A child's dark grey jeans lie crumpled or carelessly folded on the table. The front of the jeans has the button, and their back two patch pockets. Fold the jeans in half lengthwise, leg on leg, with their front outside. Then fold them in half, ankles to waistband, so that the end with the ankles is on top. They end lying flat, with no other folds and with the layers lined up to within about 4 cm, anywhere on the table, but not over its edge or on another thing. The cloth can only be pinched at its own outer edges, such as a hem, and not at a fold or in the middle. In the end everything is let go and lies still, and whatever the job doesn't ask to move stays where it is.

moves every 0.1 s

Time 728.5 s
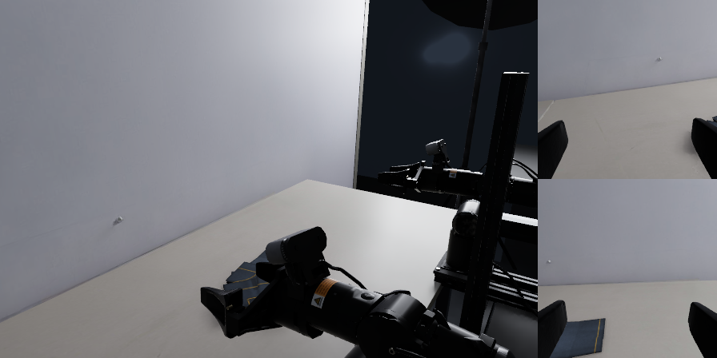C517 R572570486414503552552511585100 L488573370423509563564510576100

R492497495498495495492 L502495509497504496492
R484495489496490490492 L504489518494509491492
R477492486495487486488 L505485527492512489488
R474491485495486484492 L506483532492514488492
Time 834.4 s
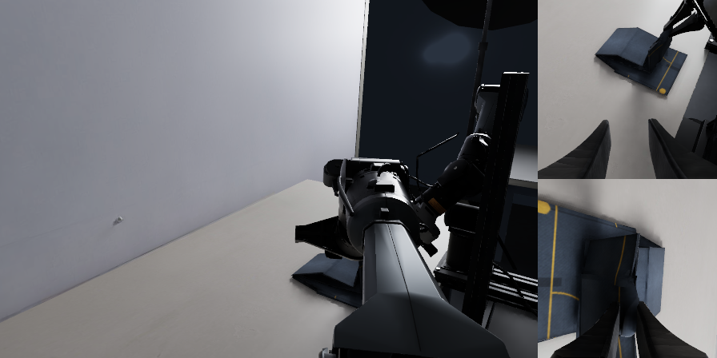C517 R562603450433573511436435542012 L532571388508564576599500490029

R515519485497503502500
R517522483498503502500
R513518486498503502500
R506508492497503502514
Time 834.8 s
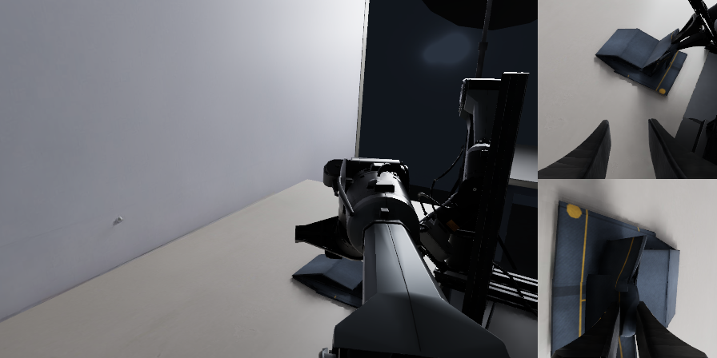C517 R566608445431571512438433542014 L532571388508564576599500490029

R504506497497502499500
R503504497497501498496
R502502496497501499495
R502502496497501499495
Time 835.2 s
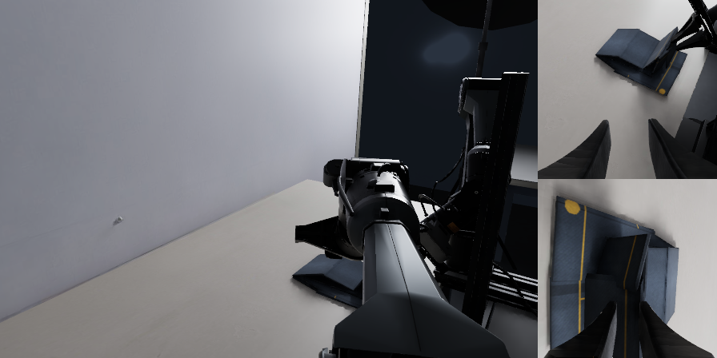C517 R566609446430571513439433542017 L532571388508564576599500490029

R503503495497501498500
R503503496497500498500
R502503496
R502502497498500498514
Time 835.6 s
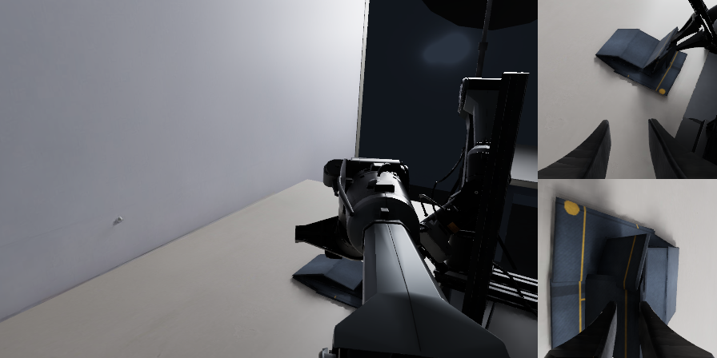C517 R567609446431571512439433543019 L532571388508564576599500490029

R502502497498500498514
R501501498499500499508
hold
hold
hold
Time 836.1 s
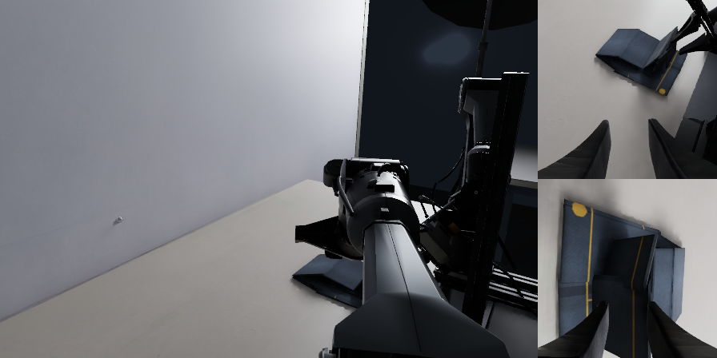C517 R567610445432572511438435544030 L532571388508564576599500490029

R503479499498500498500
R507460499497500495500
R508458504496505493500
R506465513498511492500
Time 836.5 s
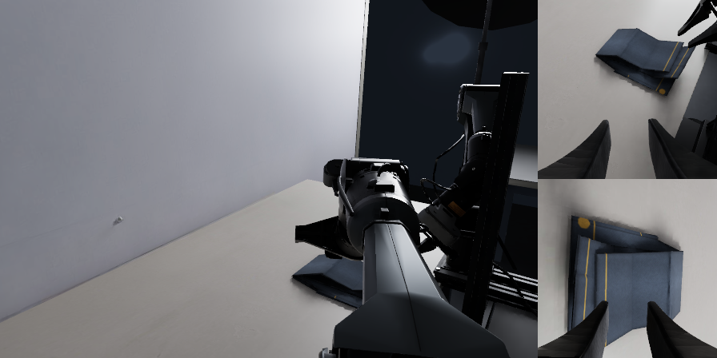C517 R570601443437578508435442549030 L532571388508564576599500490029

R504477518496516492500
R502484520495518492500
R501488519494519492500
R500490518493519493500
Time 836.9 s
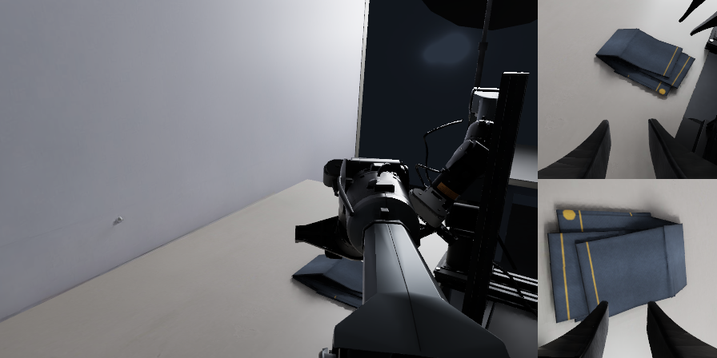C517 R570597448448584513441453566030 L532571388508564576599500490029

R499489516492519494500
R499489514491518495500
R498487512491517496500
R497486512490517497500
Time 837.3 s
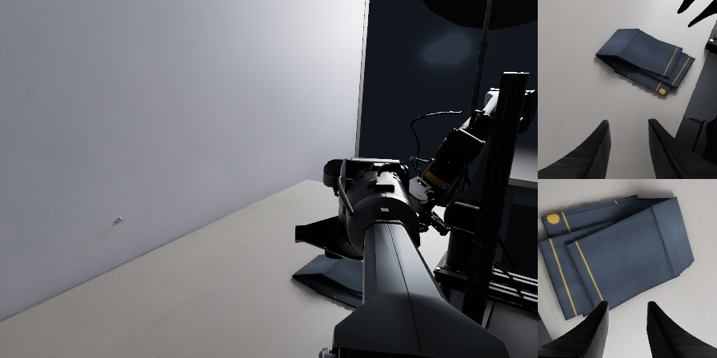C517 R570594451456589513454465582030 L532571388508564576599500490029

R496485512490517498500
R496484512489516498500
R495483511489515499500
R493482510489515501500
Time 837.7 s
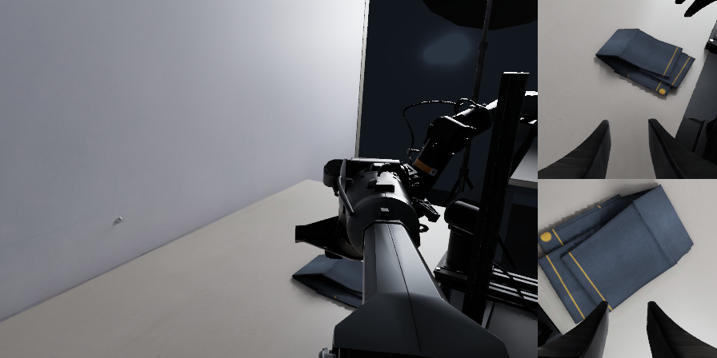C517 R568590454461592509471478593030 L532571388508564576599500490029

R492480511489514503500
R490478511489514504500
R489476512489514505500
R488475512489513506500
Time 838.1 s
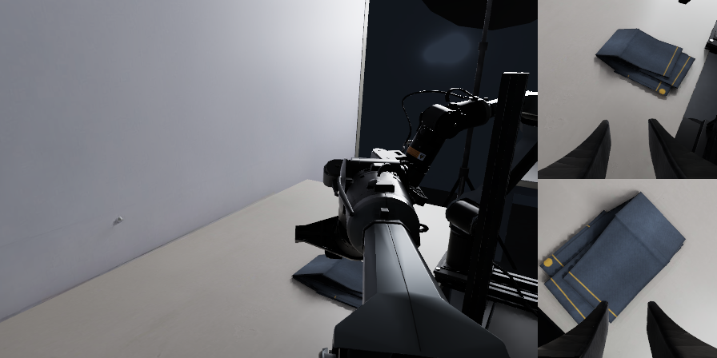C517 R565585457459591504489491599030 L532571388508564576599500490029

R487474514490513508500
R487472515491513509500
R491479511495508507500
R496487506498503504500
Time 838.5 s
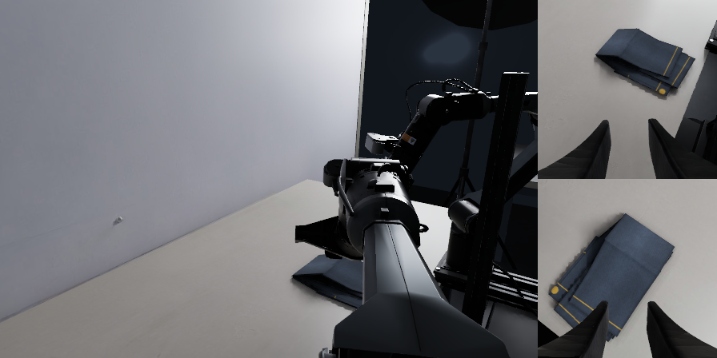C517 R561579461453589501503501600030 L532571388508564576599500490029

R499493503
R500494502
R500494501
R501495502
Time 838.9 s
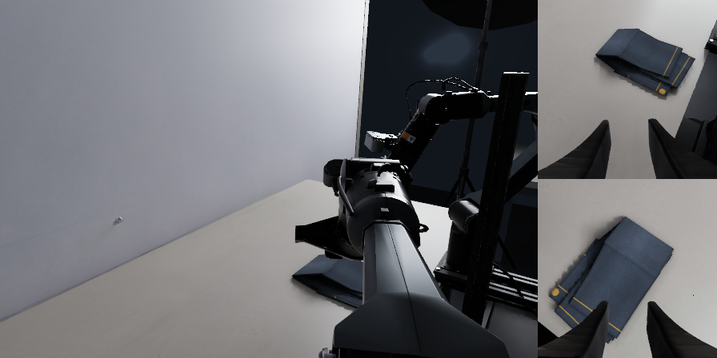C517 R561578461453588500503501600030 L532571388508564576599500490029

R501496502
R502498501
hold
R502501500
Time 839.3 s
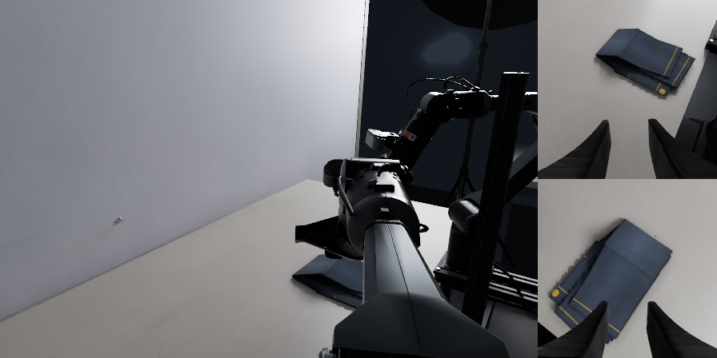C517 R561577462452588501502501600030 L532571388508564576599500490029

hold
hold
hold
R500510495502494496500
R499519491504487493500
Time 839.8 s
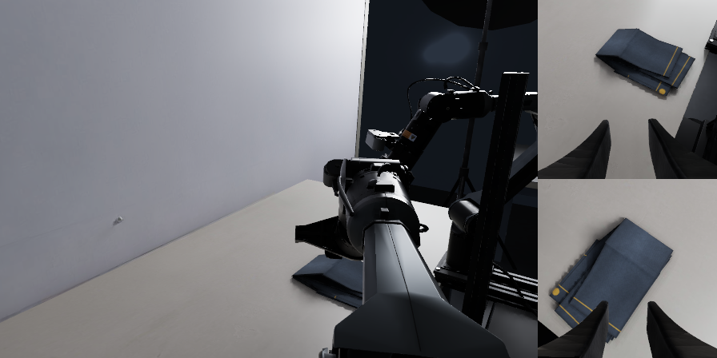C517 R561577461452588500500500600030 L532571388508564576599500490029

R500527487506482490500
R501532486507480488500
R502533485506479488500
R502532486507479489500
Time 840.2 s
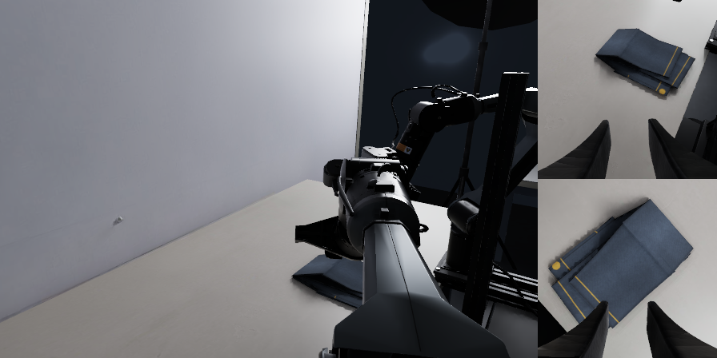C517 R562586456464593497478495597030 L532571388508564576599500490029

R504532487507478489500
R506532486506478489500
R507531488506478489500
R509531488506478489500
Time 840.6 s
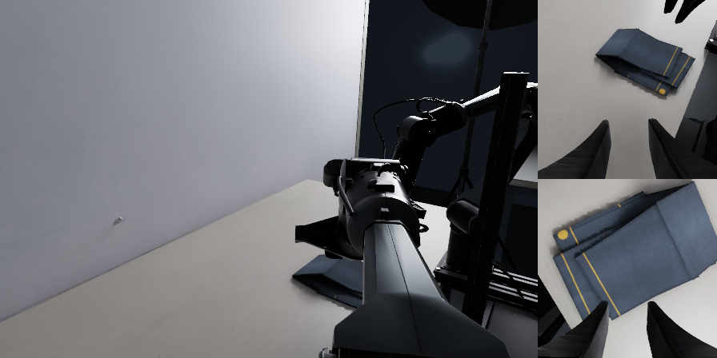C517 R564595452478597496455493589030 L532571388508564576599500490029

R510530488505478489500
R512530489505478489500
R509522493504485492500
R509520494503486493500
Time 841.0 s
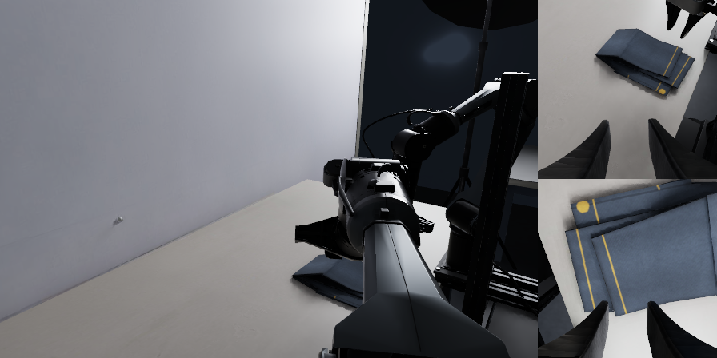C517 R567602449489599497436495577030 L532571388508564576599500490029

R509519495503487493500
R510519495503486493500
R508515496502490495500
R507513497502492496500
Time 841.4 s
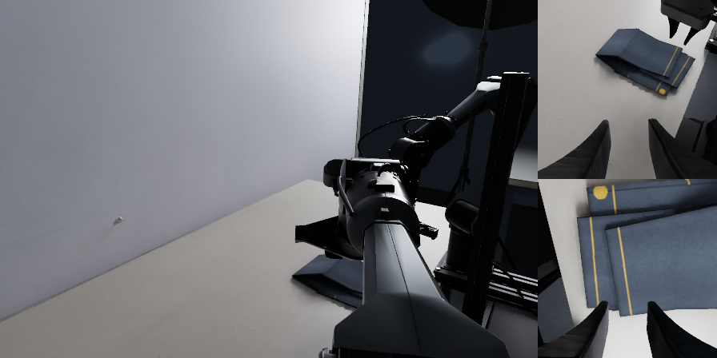C517 R569606447495600498427497569030 L532571388508564576599500490029

R507512498502493496500
R507512498502492495500
R508512499502492495500
R508512499502492495500
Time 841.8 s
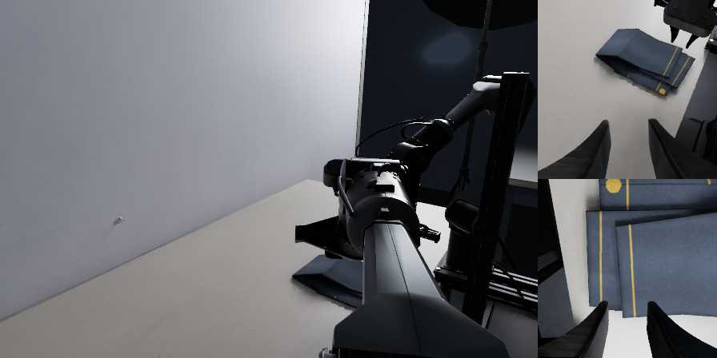C517 R571608446498600499422499563030 L532571388508564576599500490029

R508512499502493496500
R506511499501494497500
R505508500501496498500
R503506501
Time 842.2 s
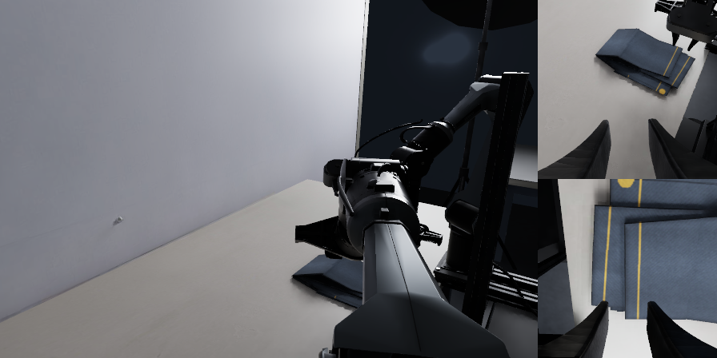C517 R572610446500600500419501559030 L532571388508564576599500490029

R503505501
R503505501
R503505501
R502504501
R501503501
